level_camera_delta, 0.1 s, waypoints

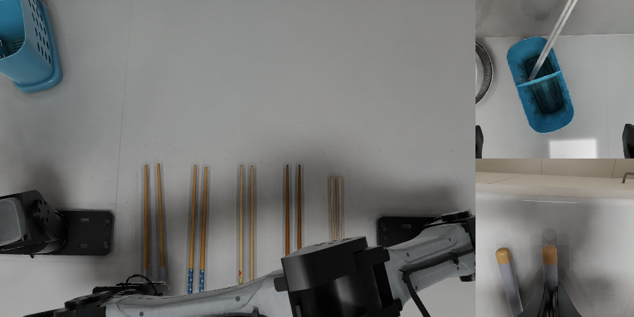R -145 695 -95, 1 100 2, -100 2 -4, 6. L -341 417 286, 3 89 45, 100 -1 -4, 98. Camera 712, -1 98 18, 100 1 0

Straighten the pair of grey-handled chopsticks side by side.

R498499500500499501496 L500500500500500500500
